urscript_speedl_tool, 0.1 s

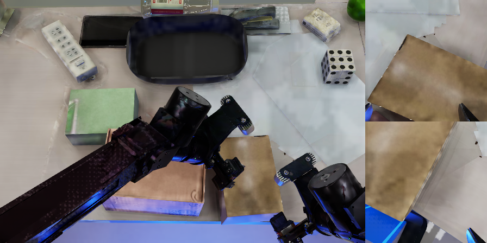R 179 745 191, -28 88 38, 85 3 53, 87. L 54 710 295, 60 76 24, 47 -10 -88, 77. Camera 851, -4 89 45, 100 4 0

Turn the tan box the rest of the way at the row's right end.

speedl(in_tool([0.106, 0.102, 0.028, 0.59, 0.15, -1.44]), a=5) # right
rq_move(1) # right
speedl(in_tool([-0.055, 0.115, -0.053, 0.58, 0.13, -0.45]), a=5) # left
rq_move(34) # left
